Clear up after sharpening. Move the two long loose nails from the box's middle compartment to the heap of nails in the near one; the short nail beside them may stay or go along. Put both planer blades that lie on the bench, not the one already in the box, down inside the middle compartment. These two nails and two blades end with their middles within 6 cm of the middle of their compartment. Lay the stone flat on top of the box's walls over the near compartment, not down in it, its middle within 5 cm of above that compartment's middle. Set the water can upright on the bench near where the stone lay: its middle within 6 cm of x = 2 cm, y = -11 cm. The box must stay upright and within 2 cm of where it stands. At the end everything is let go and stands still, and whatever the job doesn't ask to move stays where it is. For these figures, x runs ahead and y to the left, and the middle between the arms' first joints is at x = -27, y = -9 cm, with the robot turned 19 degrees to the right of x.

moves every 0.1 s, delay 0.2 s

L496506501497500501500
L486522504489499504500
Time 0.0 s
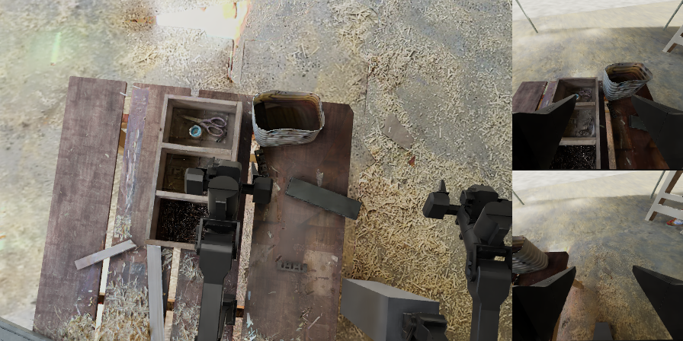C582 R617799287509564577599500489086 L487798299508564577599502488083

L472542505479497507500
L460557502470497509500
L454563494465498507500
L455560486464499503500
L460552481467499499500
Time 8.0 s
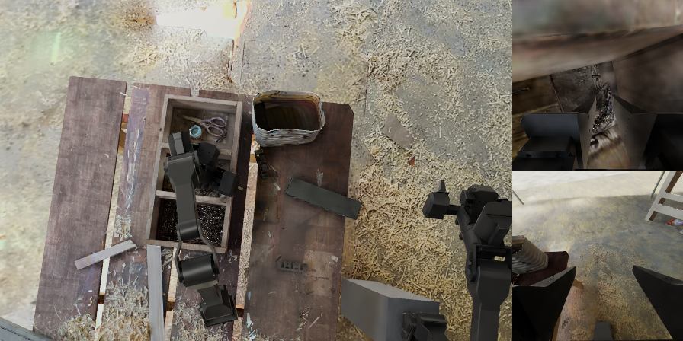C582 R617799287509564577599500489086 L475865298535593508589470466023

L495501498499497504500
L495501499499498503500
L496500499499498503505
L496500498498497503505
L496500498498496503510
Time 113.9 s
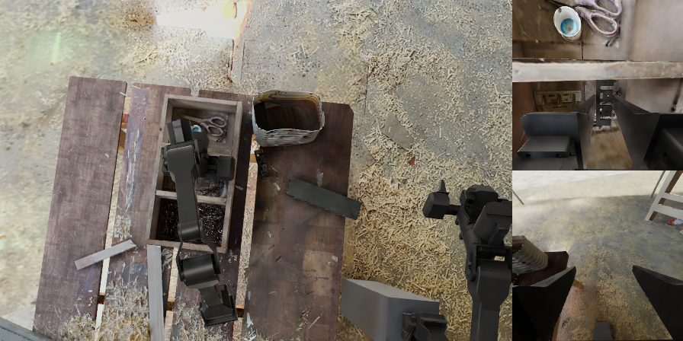C582 R617799287509564577599500489086 L467858303517598507598484489023

L500507500
L500507499
L500506499
L500506500
L501506499
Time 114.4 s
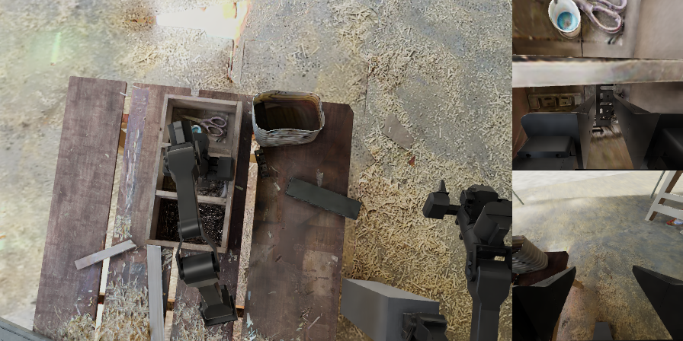C582 R617799287509564577599500489086 L467861303517598507598484489023

L500505500
L501505500
L500505500
L500505500
L501503500
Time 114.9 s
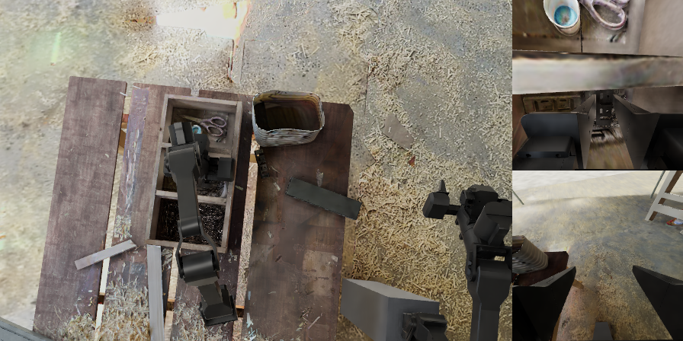C582 R617799287509564577599500489086 L467863303517598507598484489023

L500504499
L500505499
L500504500
L500504499
L500503500
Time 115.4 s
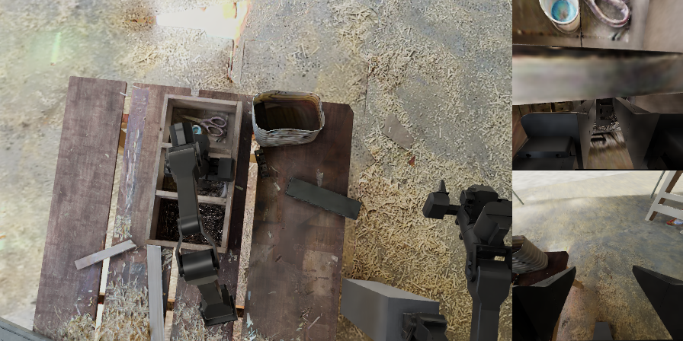C582 R617799287509564577599500489086 L467865303517598507598484489023

L500503499500500500514
L500501500500500500510
L500500500500500500505
hold
hold
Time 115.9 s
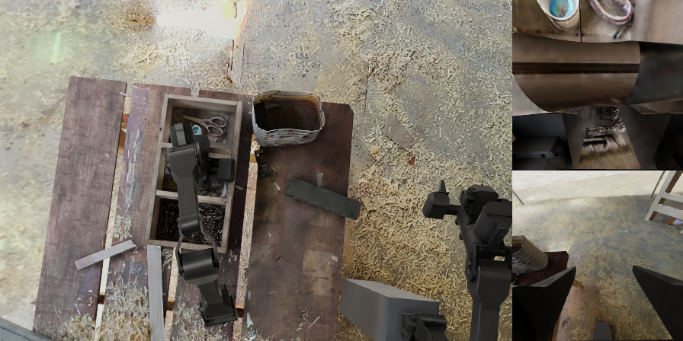C582 R617799287509564577599500489086 L467866303517598507598484489034

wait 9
L500488500
L500476500
L505462500500501500505
L508456498500500500505
L520455496500500500520
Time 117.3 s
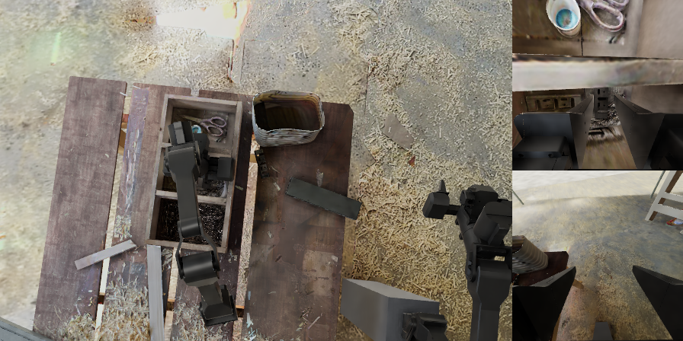C582 R617799287509564577599500489086 L467860303517598507598484489031

L531459493500500500518
L537464491500500499522
L537466491500500500513
L531473493500500500518
L525478494500500500508
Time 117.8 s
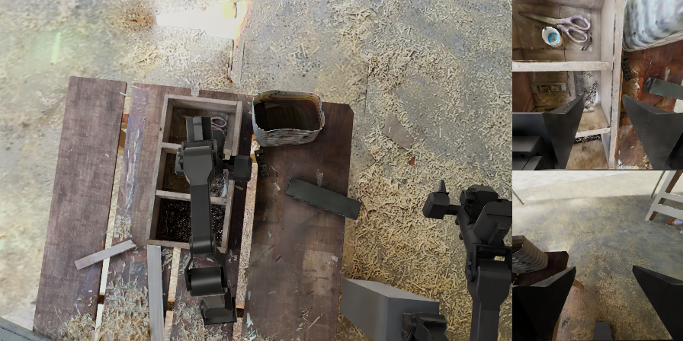C582 R617799287509564577599500489086 L480840300517598506598484489061

L512489497500499500506
L503495500
hold
hold
hold
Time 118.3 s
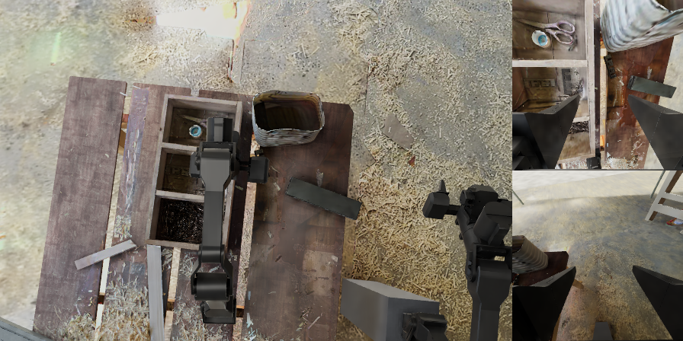C582 R617799287509564577599500489086 L488832298517598507598484490074

hold
L501501500
L504501501500499500500
L506503500499497500500
L508504501498494500500
L511505501497492500500
L515506502496491500500
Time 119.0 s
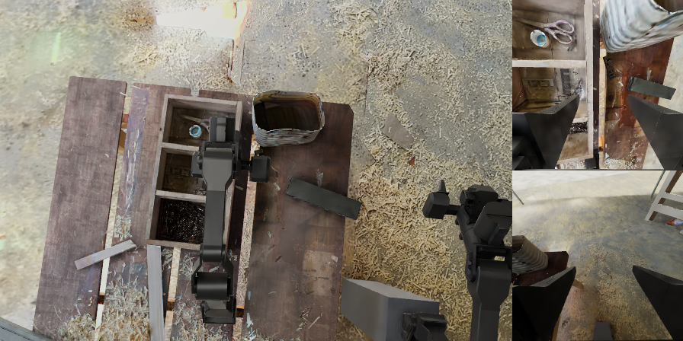C582 R617799287509564577599500489086 L489833299516598506598484492074

L518506502496489500500
L520507501496487500500
L521509500496486500500
L523510501496486501500
L525511500495485501500
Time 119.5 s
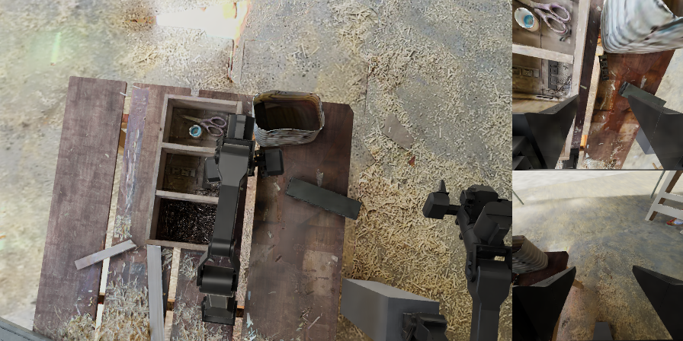C582 R617799287509564577599500489086 L498836299515599503598485511074

L526511498495484502500
L527511497496483502500
L528511497496482502500
L529512496496482502500
L529512494496482502500
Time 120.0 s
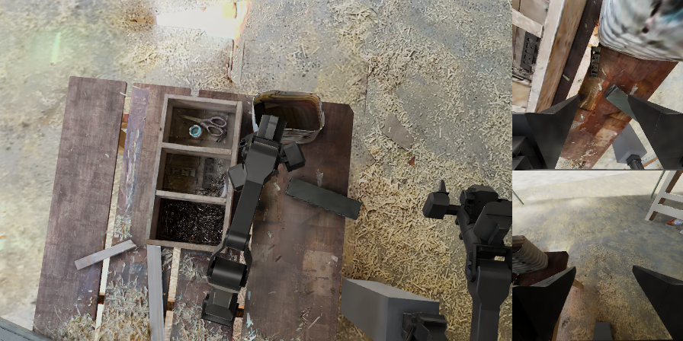C582 R617799287509564577599500489086 L511841298511599499592490538074

L530512493497482503500
L530512492497481503500
L528511492498482503500
L528512491498483503500
L527511490499483503500
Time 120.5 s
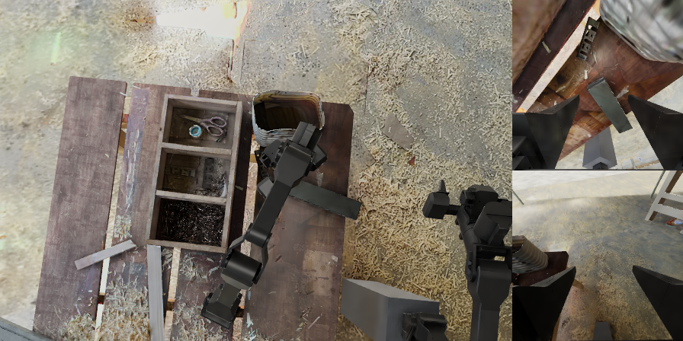C582 R617799287509564577599500489086 L526848295506600496576498565074

L526511489499484502500
L524510489499485502500
L522510490500486502500
L520509490500487502500
L518508490500488502500
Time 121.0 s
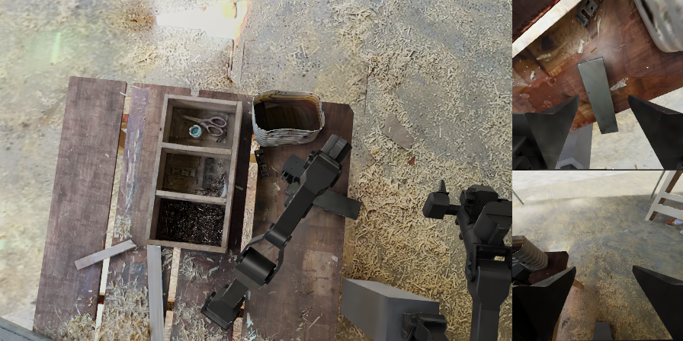C582 R617799287509564577599500489086 L538853290502600496555503583074

L515507491500489502500
L513506493501491501500
L511505494500493501500
L507504496500495501500
L503502497500497501500
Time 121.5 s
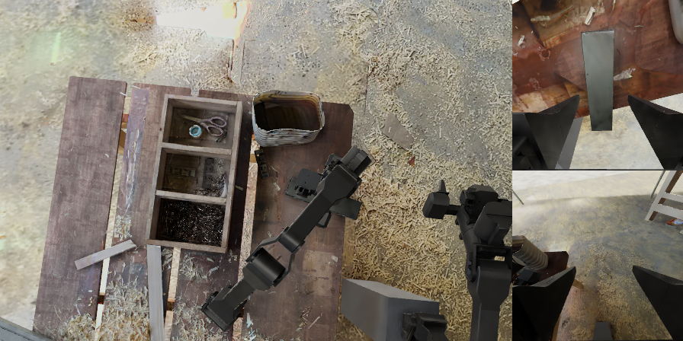C582 R617799287509564577599500489086 L546857285499600497539504592074

hold
hold
hold
hold
hold
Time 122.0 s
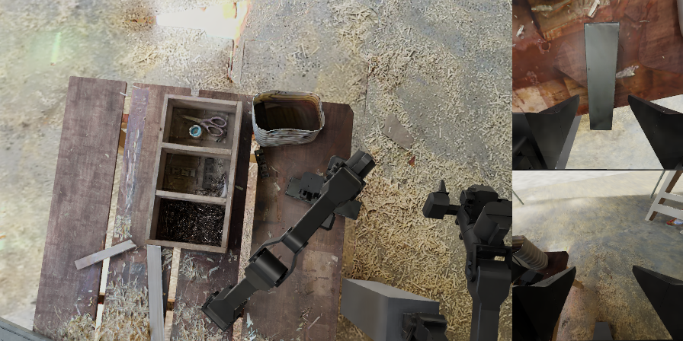C582 R617799287509564577599500489086 L548858284498600497536504593074

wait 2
L500505500
L501510499
L501511499
L501509499500499499500
L501508500
L501508499
L501505500
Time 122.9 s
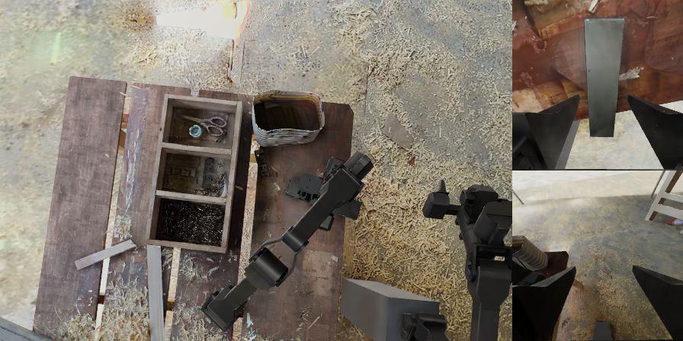C582 R617799287509564577599500489086 L547862284498600497535504593074

L501505500
L500505499
L501506500
L501505500
L501505500
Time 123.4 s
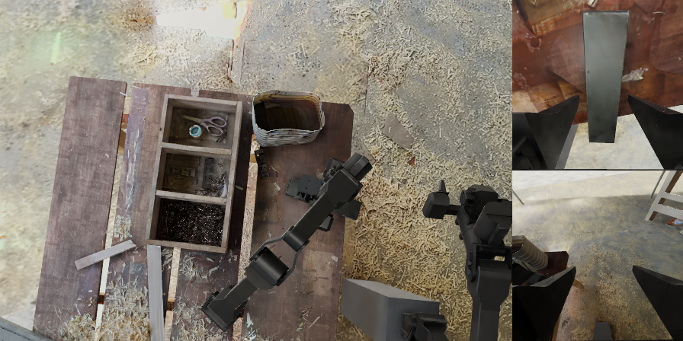C582 R617799287509564577599500489086 L547865284498600497535504594074

L501505500
L501505499
L500505500
L500505500
L501504501
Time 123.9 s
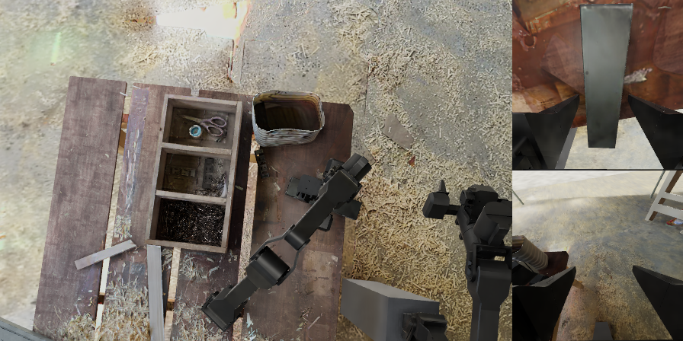C582 R617799287509564577599500489086 L547867284498600497535504594074

L500505500
L501505500
L501504500
L500501500500500500460
L500500500500500500460
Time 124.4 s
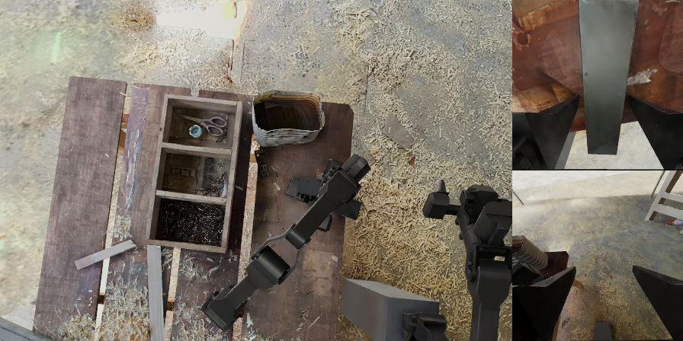C582 R617799287509564577599500489086 L547869284498600497535504594074

L501500500500500500460
L502500501500500500460
L502500501500500499460
L500500501500500499460
hold
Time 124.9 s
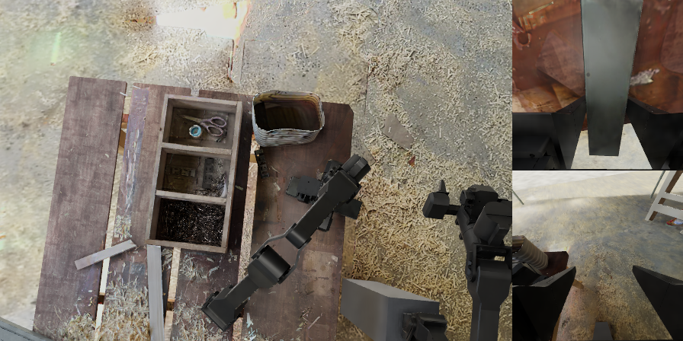C582 R617799287509564577599500489086 L547869283498600496535504594048

hold
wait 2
L499488500
L497478500
L488466498
L477461495
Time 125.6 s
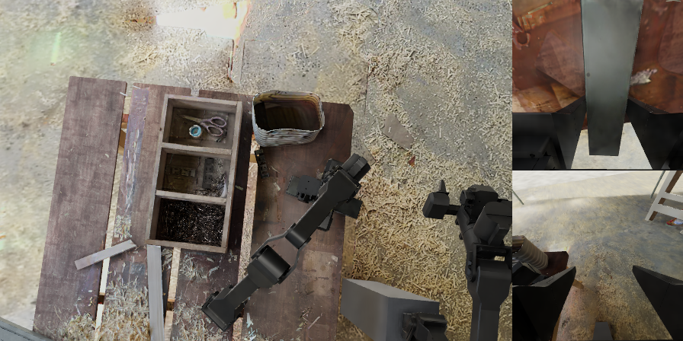C582 R617799287509564577599500489086 L547868284498600496535504594048

L468462493
L463464491
L463466491
L464467492
L471472493
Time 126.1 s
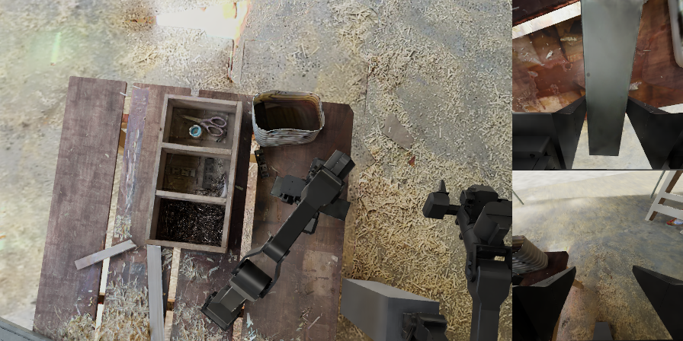C582 R617799287509564577599500489086 L534850281499600496534504594048

L476477494
L487488496
L495496498
hold
hold
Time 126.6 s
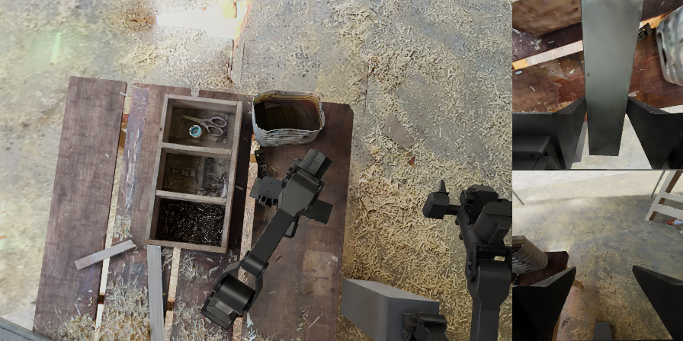C582 R617799287509564577599500489086 L523839279499600496535504594048

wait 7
L500499500
L497500501500501500490
L494500502500503500490
L490500503501504500490
L487500504501506500490
L484500505500507500490
L481500505500509501490
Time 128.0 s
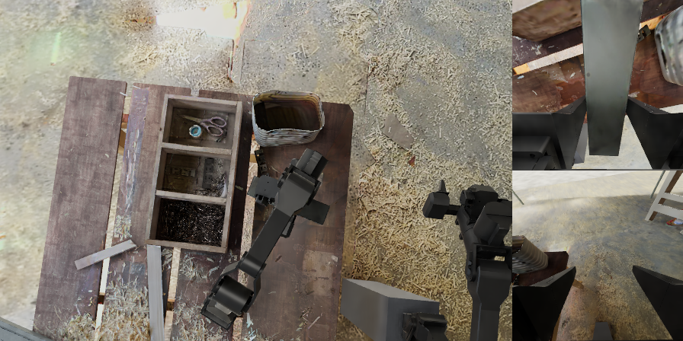C582 R617799287509564577599500489086 L520839280499600496539504592048

L479499505500510501490
L477499505500511500490
L475500504500511500490
L473500503501512500490
L471501503501514500490
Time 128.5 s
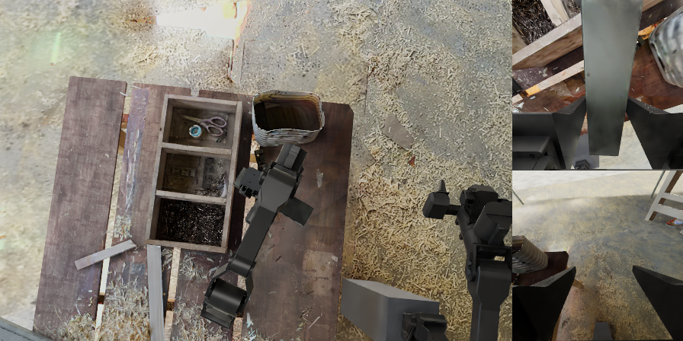C582 R617799287509564577599500489086 L510838282499600496553504585048

L471500502500515500490
L469501501500515501490
L469500500501515500490
L468500498500515500490
L468501496500516500490
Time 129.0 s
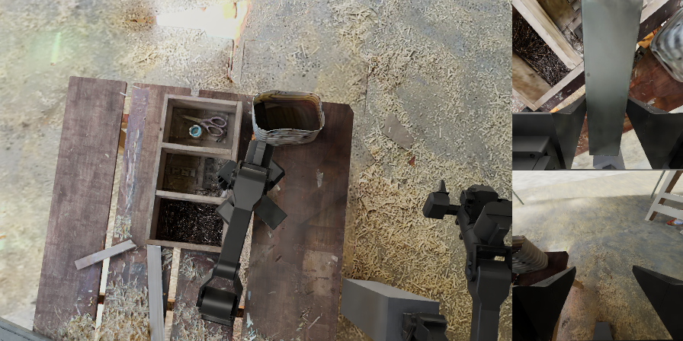C582 R617799287509564577599500489086 L496838283499600497571503570048

L468501495501516501490
L469501494500516501490
L469501492500516501490
L470501492500516500490
L471502490500516501490
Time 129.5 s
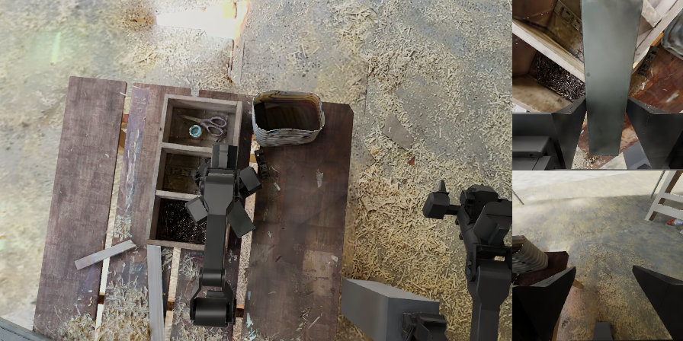C582 R617799287509564577599500489086 L480838280499600497587502548048

L473502489500515501490
L475502488500515501490
L476501489500515501490
L477501489501514500490
L479502488500513500490
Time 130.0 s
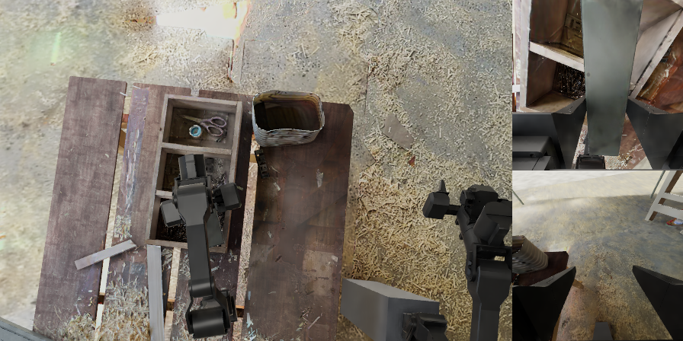C582 R617799287509564577599500489086 L466839275498600498597502524048

L481502488500512501490
L484502489500511501490
L485502489500510501490
L487501490500510500490
L489501491500509500490
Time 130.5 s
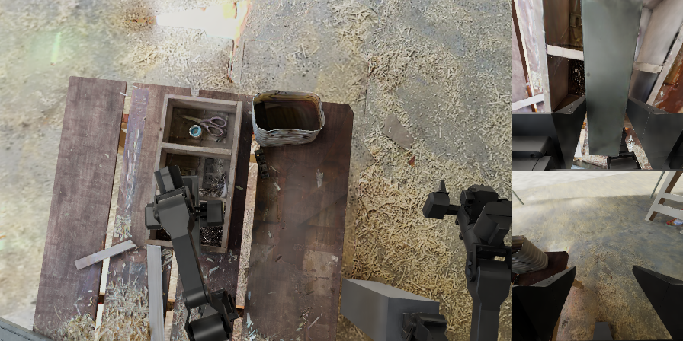C582 R617799287509564577599500489086 L457840269498600498600502503048

L491501493500507500490
L494501494500505501490
L495501496500504501490
L497501497
hold
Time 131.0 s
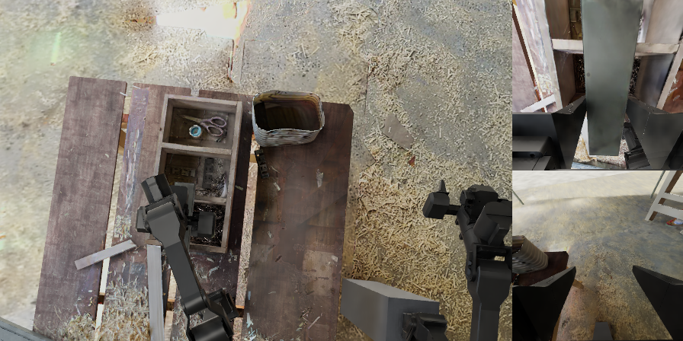C582 R617799287509564577599500489086 L452840265498600499600502491048

hold
hold
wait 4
L500502500
L500503501
L500506500
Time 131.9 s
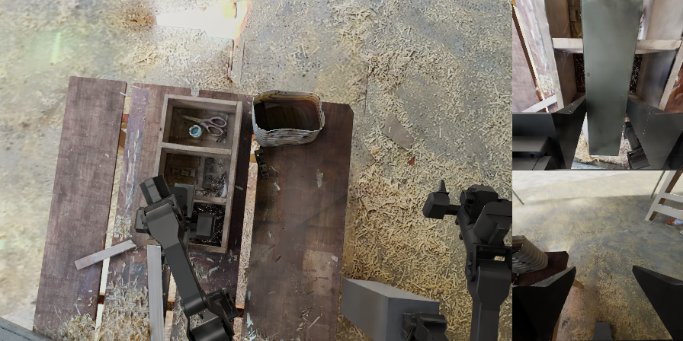C582 R617799287509564577599500489086 L452840264498600499599502489048

L500505500
L500505499
L500505500
L501504500
L500504500
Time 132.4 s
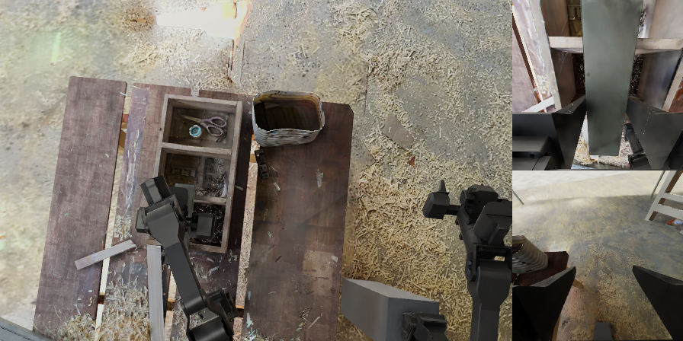C582 R617799287509564577599500489086 L452842264498600499599502489048

L500503500
L500503500
L501504500
L500504500
L500504499
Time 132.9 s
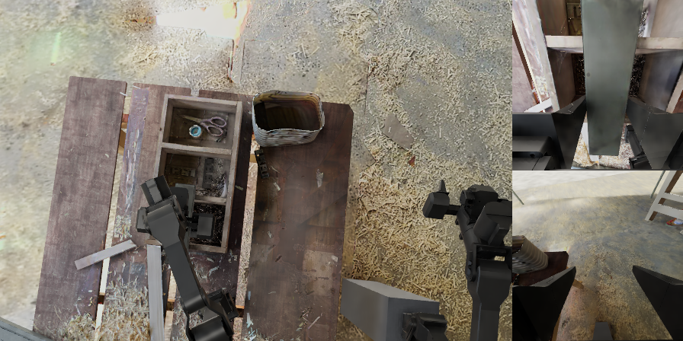C582 R617799287509564577599500489086 L452844264498600499599502489048

L500500500
L500500500
hold
hold
L500501500500500500524
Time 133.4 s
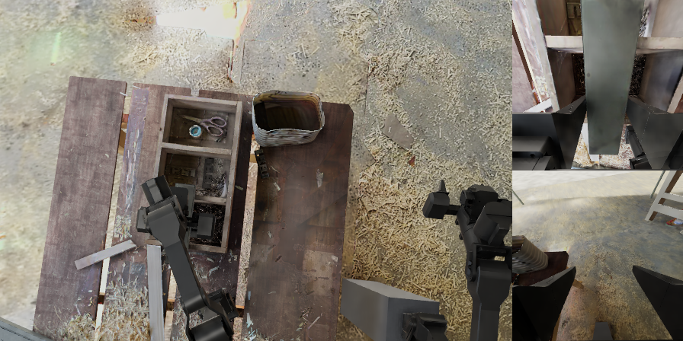C582 R617799287509564577599500489086 L452844264497600499599503489047

L500501500501500500524
L500501499500500500523
hold
hold
hold
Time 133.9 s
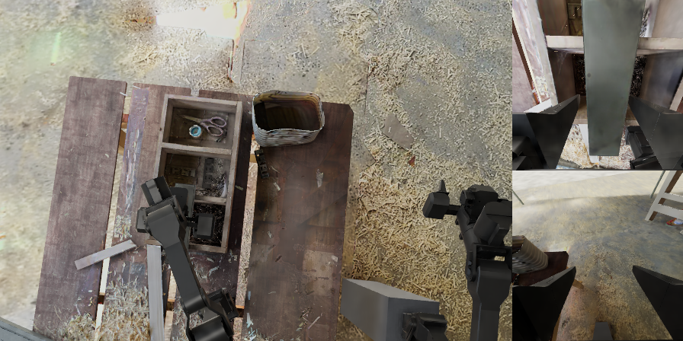C582 R617799287509564577599500489086 L452844264497600500599503490072

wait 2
L501487502
L503475502
L507471507500500500484
L511474510500500500484
L507485508
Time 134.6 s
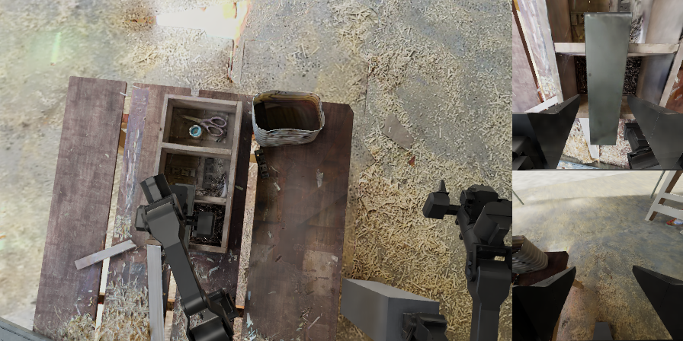C582 R617799287509564577599500489086 L452838265497600500599503489065

L503495502500499500507
hold
hold
hold
hold
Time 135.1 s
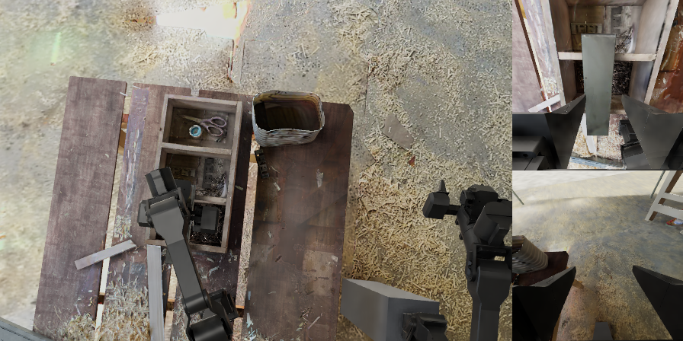C582 R617799287509564577599500489086 L455833268497600500599503490054

L501499503501502500500
L505495514502506499500
L512491529504510497500
L520488543507515496500
L528487552508519495500
L537485558509523494500
L546484561510525493500
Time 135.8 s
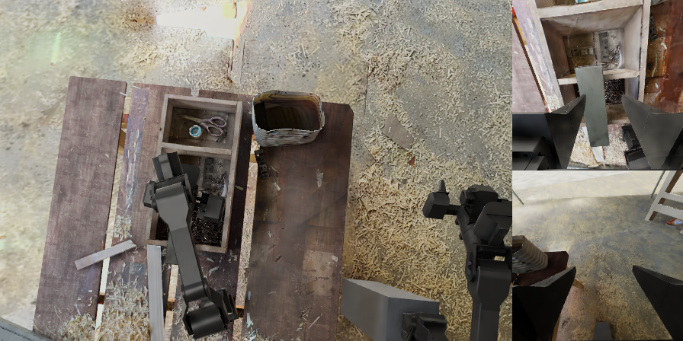C582 R617799287509564577599500489086 L460830280501600506597500474054

L555485560511527492500
L561488556511527492500
L565490549510526492500
L565492541509524493500
L561494531508522493500
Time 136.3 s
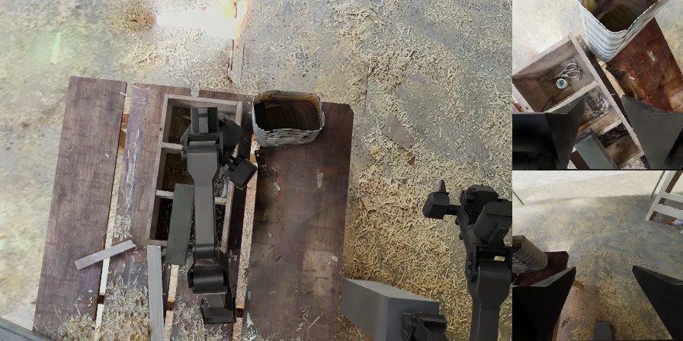C582 R617799287509564577599500489086 L486824309520596518576497435054

L553495522507519494500
L540497514505514495500
L525498508504508497500
L510499503502503499500
L502500501
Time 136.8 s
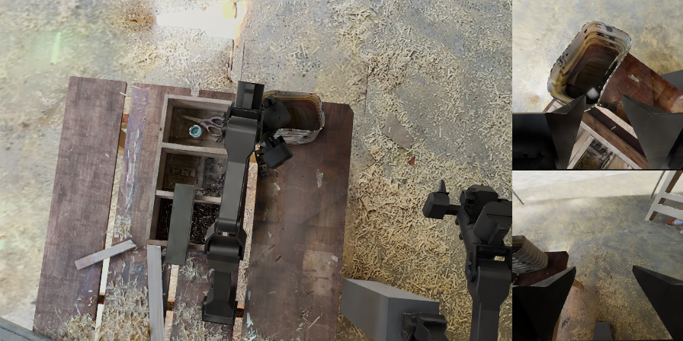C582 R617799287509564577599500489086 L511822322536591520551498414054

hold
hold
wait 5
L502500500500500500495
L503501501500500500495
L504503501
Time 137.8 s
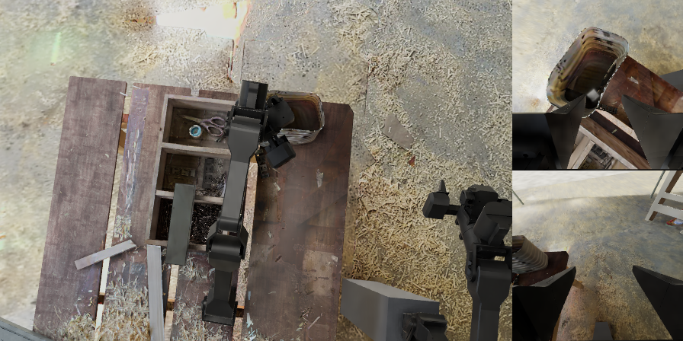C582 R617799287509564577599500489086 L513822322537591520550499413054

L504503501
L505503500
L505502501
L504502500
L504502501500499500500
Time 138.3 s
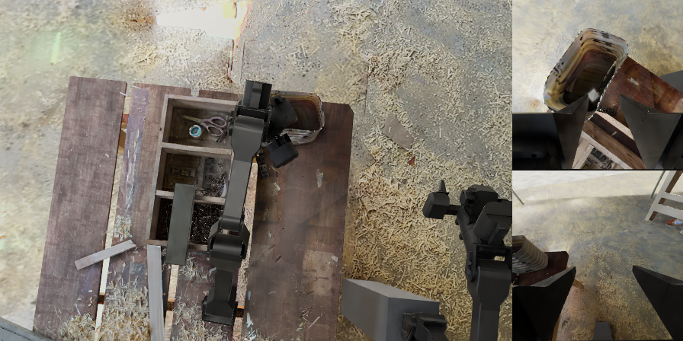C582 R617799287509564577599500489086 L515823323537591520550499413046

L504503501
L505503500
L505503500
L504503500
L503503500
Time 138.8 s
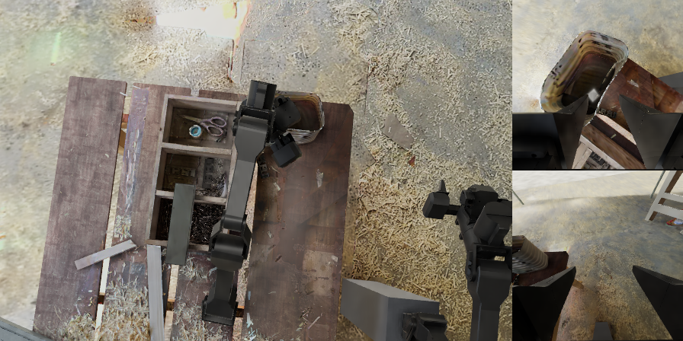C582 R617799287509564577599500489086 L517824323537591521550499414046

L502504501
L502505501
L502504501
L503505500
L503505501
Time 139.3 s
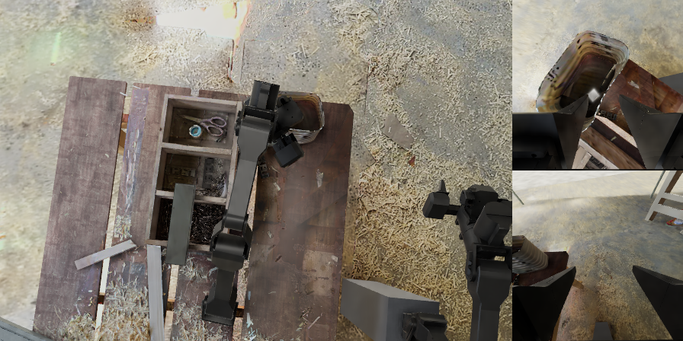C582 R617799287509564577599500489086 L518826323537591521550499414046

L503505501
L502505501
L501505501
L502505501
L503504501
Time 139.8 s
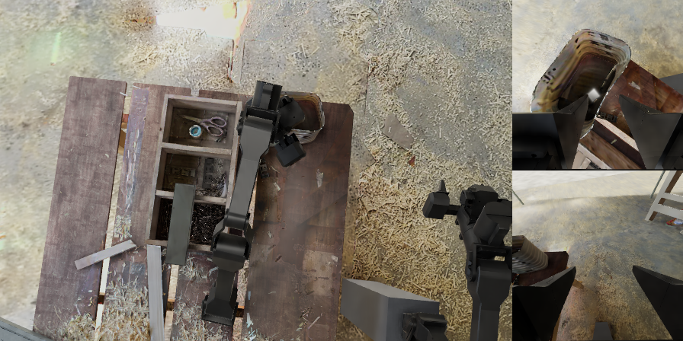C582 R617799287509564577599500489086 L519828324537591521550499414046

L502505501
L502506500
L502505501
L502505501
L503505501
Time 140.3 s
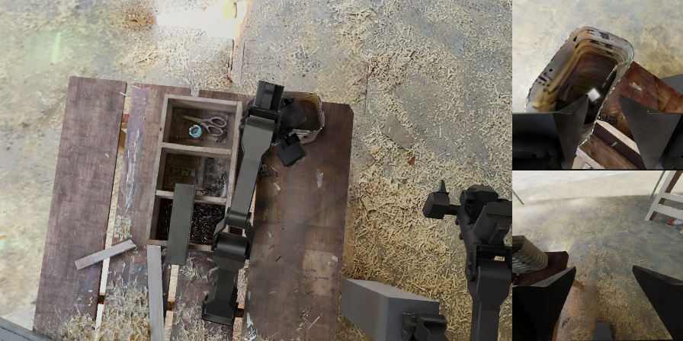C582 R617799287509564577599500489086 L520830324537591521550499414046

L503505500
L503505501
L501504501
L501504501
L502504500
